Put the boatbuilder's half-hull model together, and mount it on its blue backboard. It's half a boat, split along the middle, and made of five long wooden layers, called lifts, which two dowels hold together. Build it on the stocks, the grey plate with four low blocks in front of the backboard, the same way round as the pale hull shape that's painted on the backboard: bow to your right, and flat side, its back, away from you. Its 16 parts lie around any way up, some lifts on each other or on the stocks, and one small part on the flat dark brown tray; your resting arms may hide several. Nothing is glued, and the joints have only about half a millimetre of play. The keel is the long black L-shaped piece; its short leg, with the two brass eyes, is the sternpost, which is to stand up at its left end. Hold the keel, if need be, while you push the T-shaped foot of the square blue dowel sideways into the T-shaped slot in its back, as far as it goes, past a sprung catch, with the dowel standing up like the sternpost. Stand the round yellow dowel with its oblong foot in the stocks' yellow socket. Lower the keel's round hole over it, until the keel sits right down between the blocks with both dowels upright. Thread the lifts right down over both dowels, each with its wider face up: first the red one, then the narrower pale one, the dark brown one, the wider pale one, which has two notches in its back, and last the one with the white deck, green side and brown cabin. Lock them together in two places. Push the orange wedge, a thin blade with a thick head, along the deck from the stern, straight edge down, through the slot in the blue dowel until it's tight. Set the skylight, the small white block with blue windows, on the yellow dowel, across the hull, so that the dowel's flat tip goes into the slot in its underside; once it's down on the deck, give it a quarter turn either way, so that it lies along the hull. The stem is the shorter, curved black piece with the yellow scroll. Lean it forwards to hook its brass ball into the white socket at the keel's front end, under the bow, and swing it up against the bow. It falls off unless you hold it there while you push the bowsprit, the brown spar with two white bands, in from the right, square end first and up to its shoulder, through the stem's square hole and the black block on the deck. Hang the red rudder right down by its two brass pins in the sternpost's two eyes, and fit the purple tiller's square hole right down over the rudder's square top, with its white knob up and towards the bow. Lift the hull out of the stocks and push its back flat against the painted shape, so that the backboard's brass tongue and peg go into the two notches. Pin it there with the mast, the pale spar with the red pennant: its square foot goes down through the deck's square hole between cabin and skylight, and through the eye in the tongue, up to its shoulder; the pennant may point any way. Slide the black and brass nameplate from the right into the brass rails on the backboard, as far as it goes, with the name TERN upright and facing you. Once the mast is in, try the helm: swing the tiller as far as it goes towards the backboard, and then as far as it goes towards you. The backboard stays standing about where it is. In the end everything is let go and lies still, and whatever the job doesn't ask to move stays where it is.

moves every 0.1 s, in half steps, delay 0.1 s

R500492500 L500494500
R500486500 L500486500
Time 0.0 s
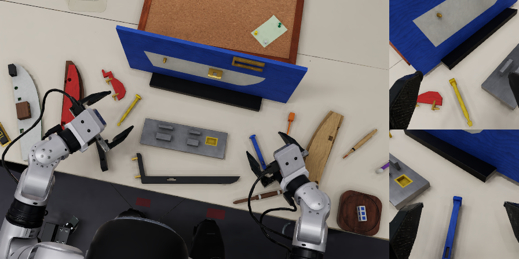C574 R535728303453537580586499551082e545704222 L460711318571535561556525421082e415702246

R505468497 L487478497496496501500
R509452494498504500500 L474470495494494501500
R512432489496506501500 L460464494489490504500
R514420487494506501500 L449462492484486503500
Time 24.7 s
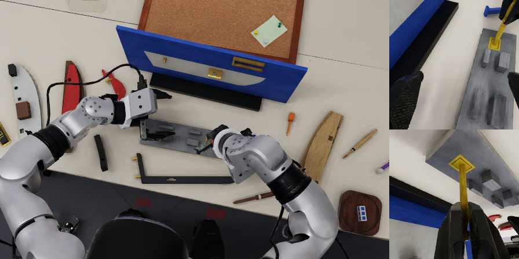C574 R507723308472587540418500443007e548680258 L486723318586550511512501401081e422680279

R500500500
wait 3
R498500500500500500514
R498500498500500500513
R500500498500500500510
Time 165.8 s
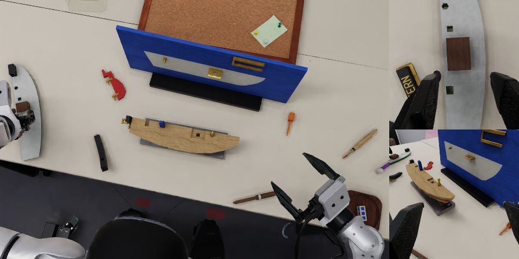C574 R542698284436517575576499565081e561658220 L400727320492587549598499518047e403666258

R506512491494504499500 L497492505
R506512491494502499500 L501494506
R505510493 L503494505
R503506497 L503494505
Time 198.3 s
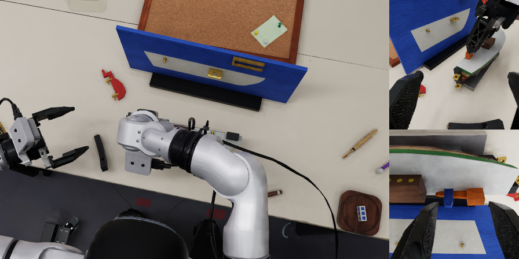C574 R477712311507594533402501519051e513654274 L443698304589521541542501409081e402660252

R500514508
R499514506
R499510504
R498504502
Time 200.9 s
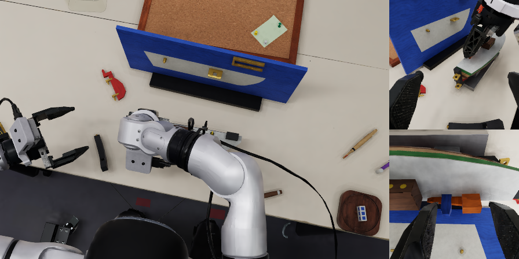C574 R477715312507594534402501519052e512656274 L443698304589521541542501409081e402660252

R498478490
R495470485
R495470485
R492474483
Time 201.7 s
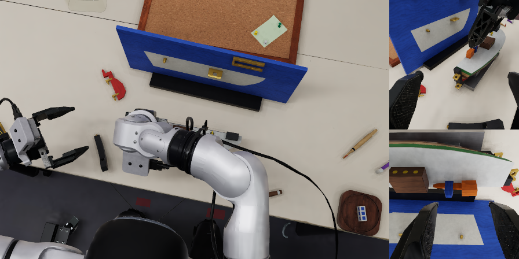C574 R477708310507594534402501519052e514651273 L443698304589521541542501409081e402660252

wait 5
R519498502493508506500
R540498504488516511500
R565494507481526516500
R573494505476530520500
R600496507474536524500
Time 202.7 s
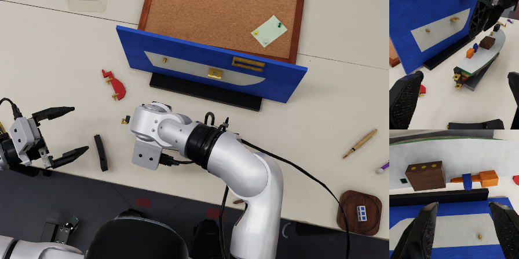C574 R485707311504596526405496531052e521651273 L443698304589521541542501409081e402660252

R623498511475542526500
R639504507480544523500
R635510500484540522500
R637518489487538517500
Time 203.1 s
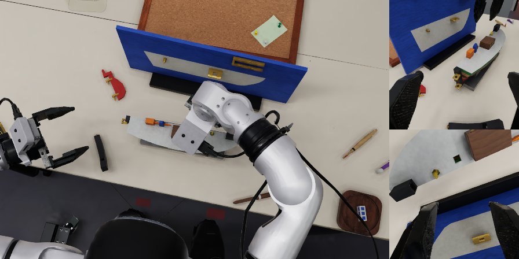C574 R508708313496599513419489557052e535654269 L443698304589521541542501409081e402660252

R637524481488536513500
R630530466490534510500
R631532460491534508500
R621536445491532506500
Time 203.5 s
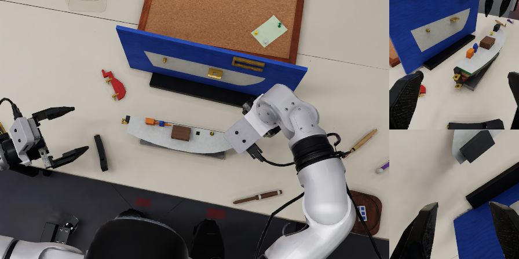C574 R534712309491599508436488576052e548657261 L443698304589521541542501409081e402660252

R620536440491534504500
R618534428490534502500
R610534423490532502500e533522446
R608532413492534500500e531520442
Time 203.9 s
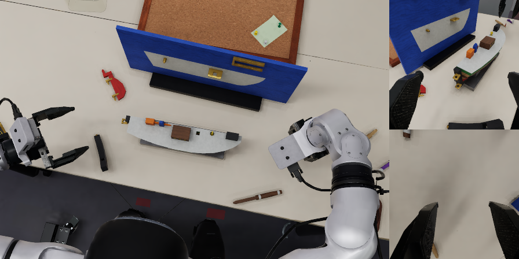C574 R556719297491599504456492589052e555659252 L443698304589521541542501409081e402660252

R608526412495534497500
R607516408496536493500
R604518402494536493500
R588512406494532491500
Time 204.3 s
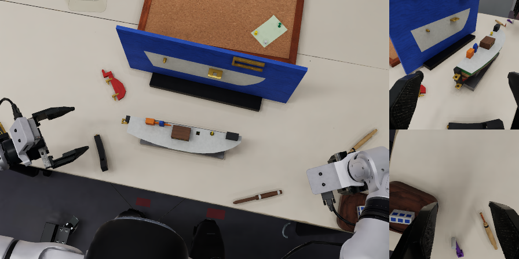C574 R575723281493600502477496597052e560662242 L443698304589521541542501409081e402660252

R579506412496528491500
R557502433496520493500
R542504448497516495500
R522504469497508497500
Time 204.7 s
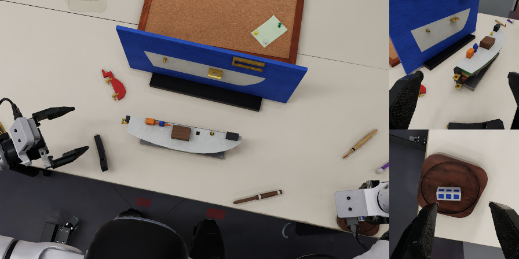C574 R588724268498600501493499600052e562661236 L443698304589521541542501409081e402660252

R510502479
R502504489
R501504487
R504504489
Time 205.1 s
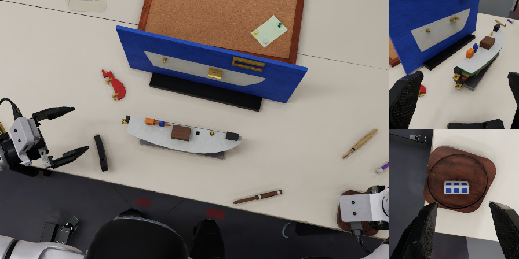C574 R590724266499600501495499600052e562661235 L443698304589521541542501409081e402660252

R504504489
R502504491
R501504494
R499502496
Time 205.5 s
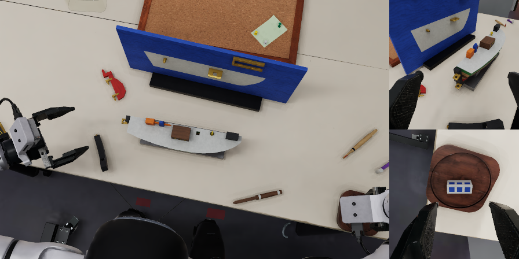C574 R590724265499600500495500600052e562661235 L443698304589521541542501409081e402660252

hold
hold
hold
hold
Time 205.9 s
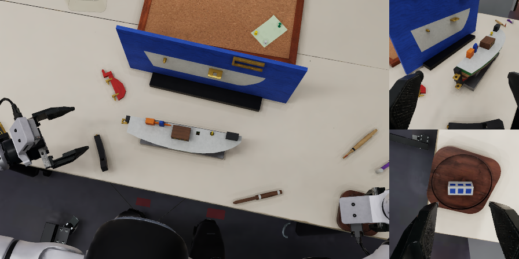C574 R590724265499600500495500600052e562661235 L443698304589521541542501409081e402660252

R502516500500502502500
R502530498500504502500
R503532497500506500500
R501518504
R501516506
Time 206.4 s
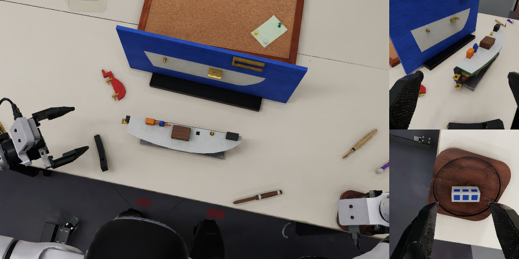C574 R590728263499600499497501600052e562663236 L443698304589521541542501409081e402660252

R501516504
R500518502
R500516502
R502516502
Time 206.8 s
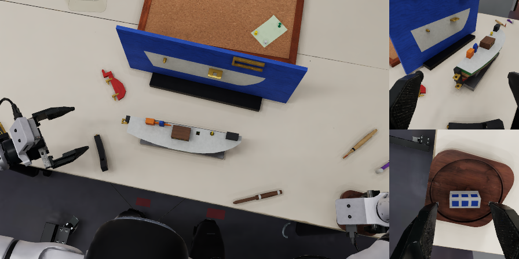C574 R590731264498600499498501600052e562665237 L443698304589521541542501409081e402660252

R502516502
R502512502
R500506502
hold
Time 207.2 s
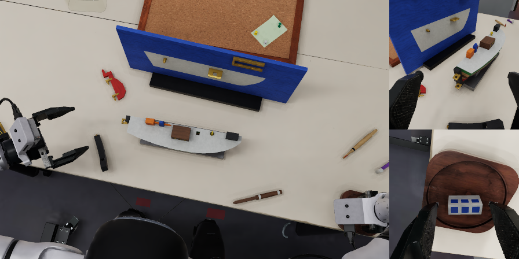C574 R590734264499600500498500600052e561667238 L443698304589521541542501409081e402660252

hold
hold
R500502498500500502460
R500502500500500502460
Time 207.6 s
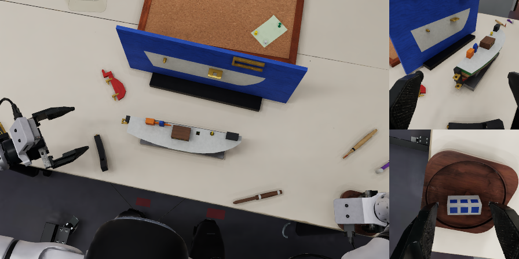C574 R590734264499600500498500600045e561667238 L443698304589521541542501409081e402660252

R500500502500500502462
R498498502500502500469
R498500502500502500469
R498500500500500500469
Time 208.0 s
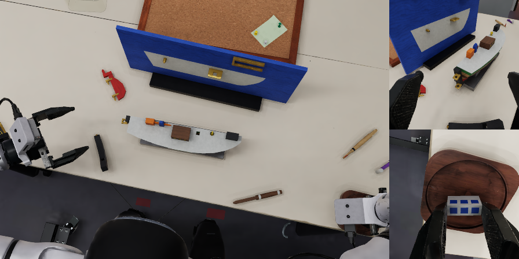C574 R590734264498600500498500600032e561668238 L443698304589521541542501409081e402660252

hold
hold
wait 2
R502492500
R502486498
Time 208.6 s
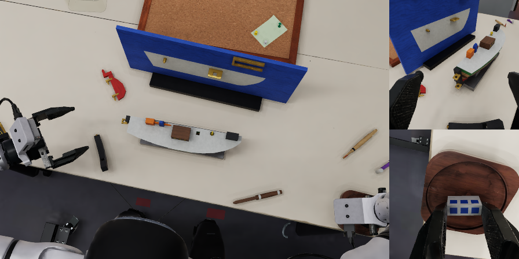C574 R590734264498600500498500600032e561667238 L443698304589521541542501409081e402660252

R493476506
R484470514
R477462525500500502490
R472456531
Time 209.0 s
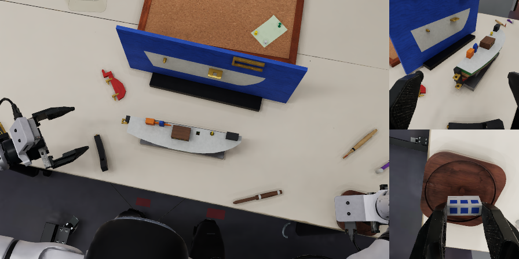C574 R589730266499600500498500600032e561664237 L443698304589521541542501409081e402660252

R444464563500500508490
R418476593499500513490
R393482603497504515490
R382480597495508515490
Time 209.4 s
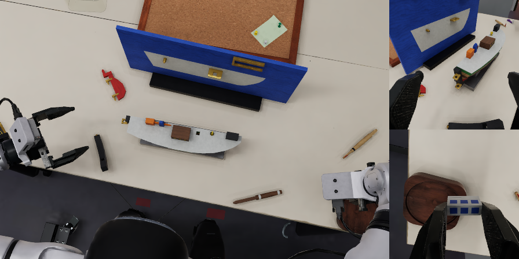C574 R579724277495600499497501600032e560661240 L443698304589521541542501409081e402660252

R375476586495512513490
R371474585494512511490
R375464584499512506490
R375458586505510505490
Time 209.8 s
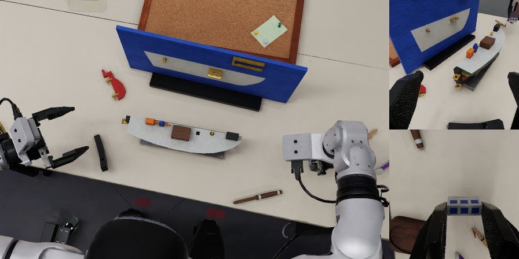C574 R558720293489599495502505600032e556660251 L443698304589521541542501409081e402660252

R376450582511510504490
R374446578515510503490
R371446564515510503490
R362450554513510503490
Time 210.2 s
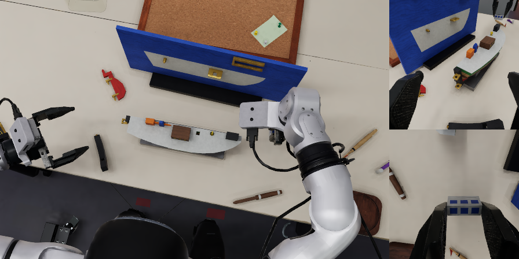C574 R537713306488599500507500600032e548658261 L443698304589521541542501409081e402660252

R372466525508514498490
R382482503503514495490
R414496481498514490490
R437502473496510489490
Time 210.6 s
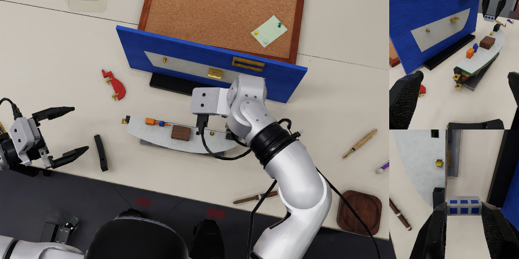C574 R516710310491600503514498599032e537656269 L443698304589521541542501409081e402660252

R462504473496508489490
R468504476496506489490
R481498488500504492490
R489494496
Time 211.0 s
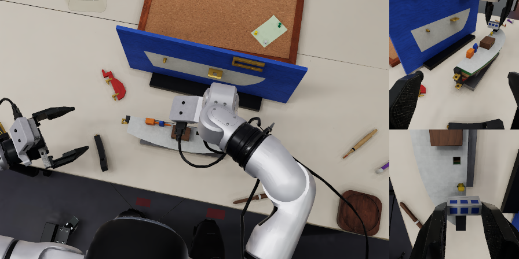C574 R509711305498600499520501598032e532655271 L443698304589521541542501409081e402660252

R494492501
R493492504
R493490504
R493490504
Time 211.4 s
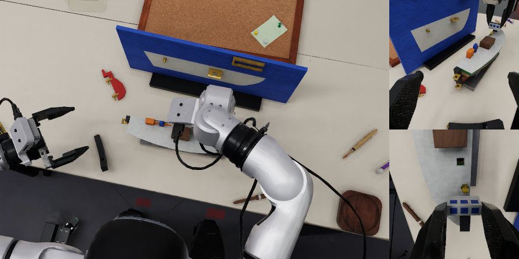C574 R509712304500600499521501598032e531655272 L443698304589521541542501409081e402660252

R493492504
R495496503
R497498503
hold
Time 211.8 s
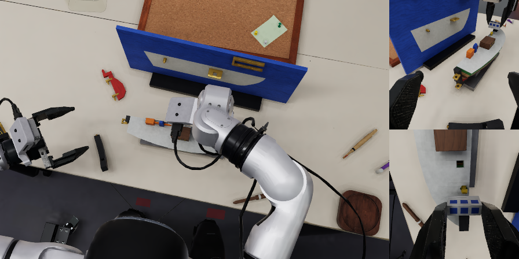C574 R508711304500600500520500598032e531655272 L443698304589521541542501409081e402660252

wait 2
R499504504
R497510507502502502490
R499512506
R502512502
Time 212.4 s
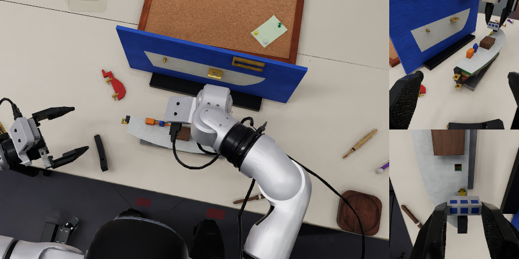C574 R508711305499600501520499598032e530655272 L443698304589521541542501409081e402660252

R502508500
R502506500
R502506498
R502506498
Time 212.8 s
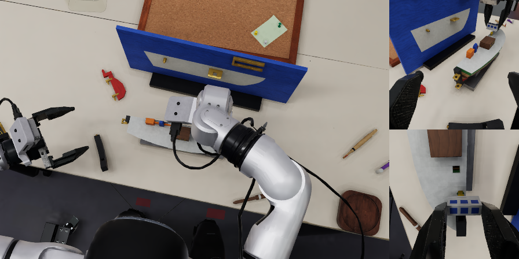C574 R508712305499600502520498598032e530656272 L443698304589521541542501409081e402660252

R502504498
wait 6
R502500500500496500490
R502504500
R502506500
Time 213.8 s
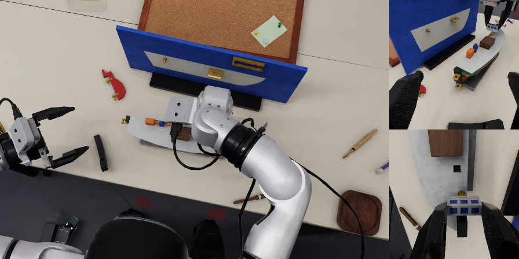C574 R508713305499600502520499598032e531656272 L443698304589521541542501409081e402660252

R500508500
R500508500
R500508502
R500508502
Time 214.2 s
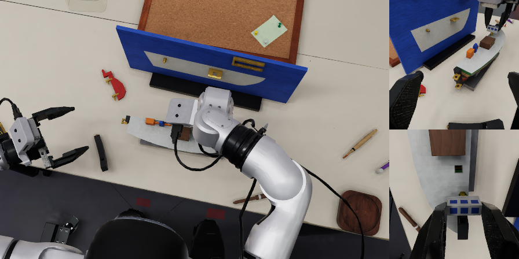C574 R508714305499600501520499598032e531657272 L443698304589521541542501409081e402660252

R500508502
R500510502
R500510502
R500510502
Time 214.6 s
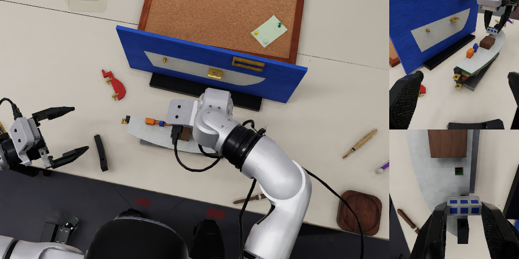C574 R508715305498600501519499598032e531658272 L443698304589521541542501409081e402660252

R500506502
hold
hold
hold
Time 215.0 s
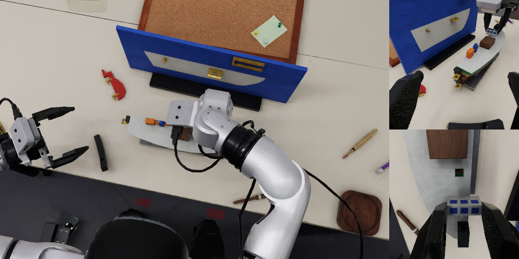C574 R508716305499600501519499598032e531659272 L443698304589521541542501409081e402660252

R500502502502490500490
R500502502502478500490
R500502500500456500490
R500502500500438498490
R500502500500420498490
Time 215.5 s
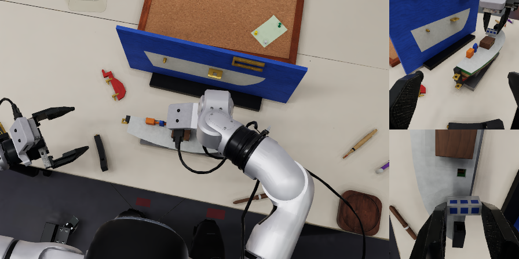C574 R508716305498600501504499600032e533658271 L443698304589521541542501409081e402660252

R500502500502410498490
R498502498502404498490
R500502498502404498490
R500502500500404498490
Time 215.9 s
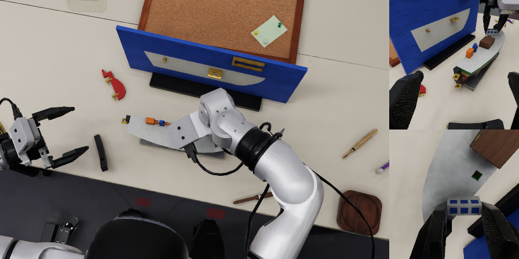C574 R508716306498600501453498588032e535657270 L443698304589521541542501409081e402660252

R500502500500404498490
R500502498500408498490
R500502498500412498490
R500502498498426500490
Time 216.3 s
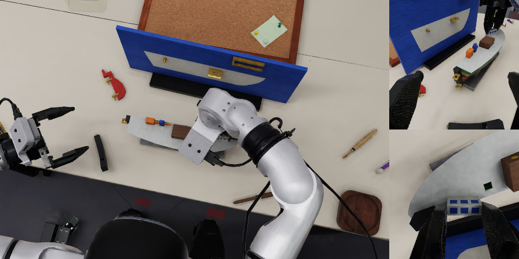C574 R508716307499600500413499549032e535659270 L443698304589521541542501409081e402660252

R500502498498436500490
R500500498498464502490
R500500498498484502490
hold
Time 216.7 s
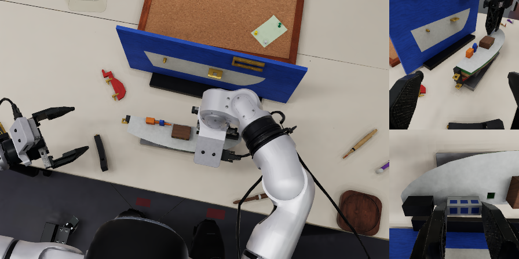C574 R508716307499600499402499518032e533660272 L443698304589521541542501409081e402660252

hold
hold
R498502500500500500514
R498500500500500500513
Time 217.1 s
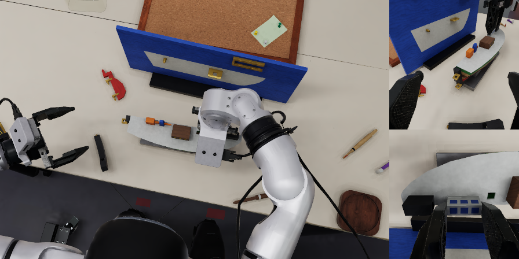C574 R508716307499600499402499517032e533660272 L443698304589521541542501409081e402660252

R498502498500500500511
hold
hold
hold
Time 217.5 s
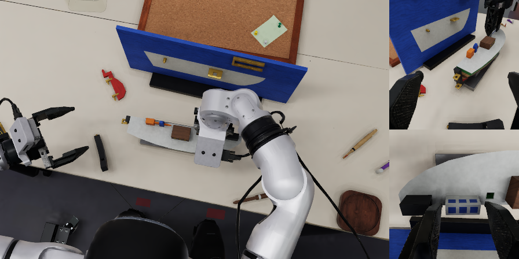C574 R508716307498600499401499517043e533660272 L443698304589521541542501409081e402660252

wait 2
R502492500
R500486500
R500474500
R496464501
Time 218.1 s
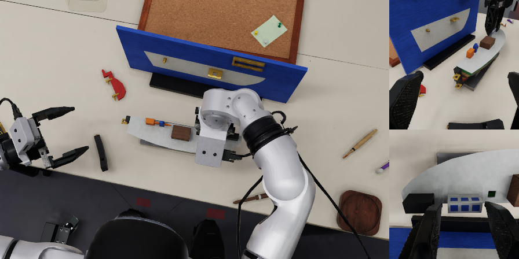C574 R508715307499600499402499518043e533659271 L443698304589521541542501409081e402660252

R496462501
R496464499
R496476499
R496486499
